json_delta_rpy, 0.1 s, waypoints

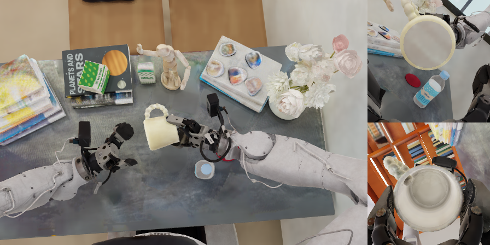R 383 -46 233, 39 89 -23, -41 -6 -91, 88. L 350 57 226, 36 -90 25, -78 -14 61, 120. Camera 252 -68 1183, 15 -2 -99, -8 -100 1

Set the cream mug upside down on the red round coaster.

{"right": {"position": {"x": 0.5, "y": 1.9, "z": 2.5}, "rotation": {"roll": 0.6, "pitch": -0.3, "yaw": 0.1}, "grip": 0.40}, "left": {"position": {"x": 0.3, "y": 0.1, "z": 0.3}, "rotation": {"roll": 0.4, "pitch": 0.4, "yaw": -0.1}}}
